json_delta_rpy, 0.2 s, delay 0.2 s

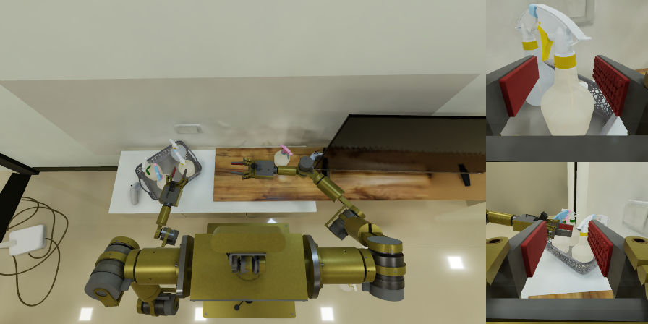R 457 70 240, 8 100 -4, 100 -8 -1, 41. L 487 370 136, 97 -17 -16, -18 -98 -4, 53. Camera -9 2 1410, 39 2 -92, 0 -100 -2

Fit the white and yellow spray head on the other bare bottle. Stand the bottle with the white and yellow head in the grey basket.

{"right": {"grip": 0.52}, "left": {"grip": 0.66}}
